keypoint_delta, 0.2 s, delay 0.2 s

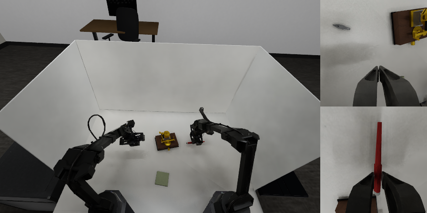R 262 887 519, -1 100 -2, 12 -2 -99, 13. L -113 802 445, 33 93 18, 94 -34 1, 0. Camera 943, 2 72 70, 100 -3 0

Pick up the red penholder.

R499489503499499495497500519 L500500500500501501500501501
